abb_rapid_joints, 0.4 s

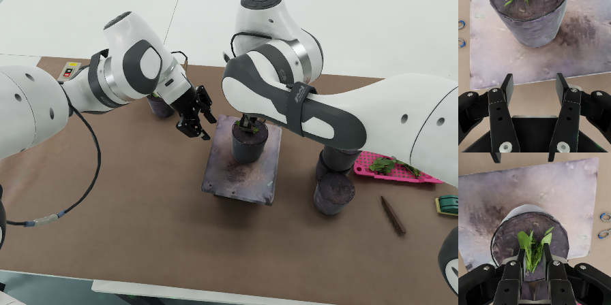R joints 26 17 15 -90 -4 107 -37, 503 3 204, 0 0 -100, 98 -20 -1, 21. L joints -22 3 -2 -117 -35 121 99, 513 113 170, -9 -49 -87, -98 19 0, 55. Camera -10 5 864, 54 6 -84, 9 -100 -1
T_ROB_R: MoveAbsJ [25.8,16.9,14.6,-89.6,-4.2,106.8,-37.1], vmax, fine, tool0;
T_ROB_R: g_MoveTo 21.3;
T_ROB_L: MoveAbsJ [-22.2,3.2,-2.1,-116.6,-35.4,120.8,98.9], vmax, fine, tool0;
T_ROB_L: g_MoveTo 55.4;

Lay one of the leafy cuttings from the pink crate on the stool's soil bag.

T_ROB_R: MoveAbsJ [26.6,15.7,13.9,-91.3,-4.2,107.3,-36.9], vmax, fine, tool0;
T_ROB_R: g_MoveTo 21.2;
T_ROB_L: g_MoveTo 56.0;
